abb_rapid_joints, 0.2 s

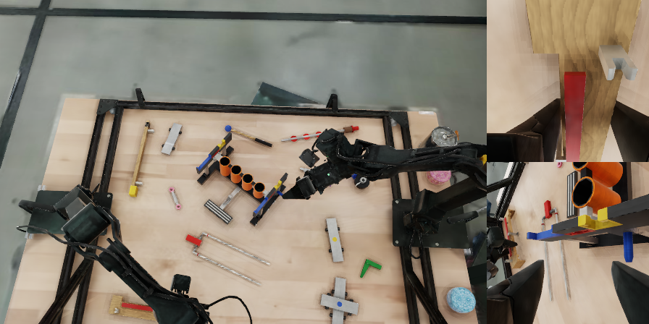R joints -20 81 38 0 -30 43, 41 -99 132, -26 77 -59, 53 -40 -75, 47. L joints -40 129 94 -68 7 -33, -262 198 25, 3 26 -97, -99 11 0, 33. Camera -305 29 1070, 42 0 -91, 3 -100 2
T_ROB_R: MoveAbsJ [-19.7,81.3,38.4,0.5,-29.6,42.6], vmax, fine, tool0;
T_ROB_R: g_MoveTo 47.4;
T_ROB_L: MoveAbsJ [-39.7,129.2,93.5,-67.5,7.4,-32.6], vmax, fine, tool0;
T_ROB_L: g_MoveTo 32.7;

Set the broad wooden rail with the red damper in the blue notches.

T_ROB_L: MoveAbsJ [-39.7,128.3,94.7,-69.6,7.4,-32.7], vmax, fine, tool0;
T_ROB_L: g_MoveTo 0.0;
